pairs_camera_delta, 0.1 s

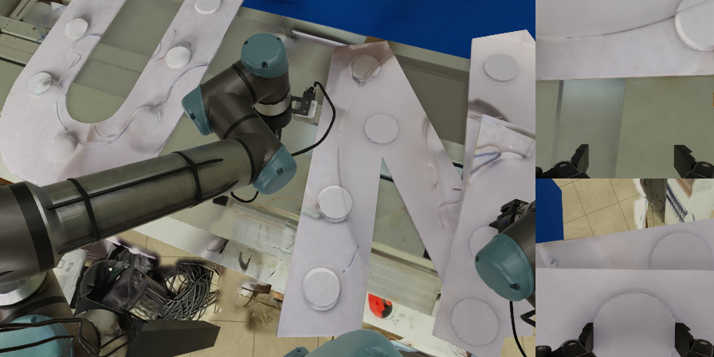R 448 137 760, 10 35 93, -40 87 -29, 81. L 25 -92 896, 10 36 93, -26 91 -32, 87. Camera 870, -9 -36 -93

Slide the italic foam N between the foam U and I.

R: position x=+2 y=+3 z=-1 rotation rx=-0.1 ry=-0.4 rz=-1.0 grip=-11 | L: position x=+77 y=+78 z=-35 rotation rx=+0.0 ry=-0.8 rz=-1.0 grip=+1
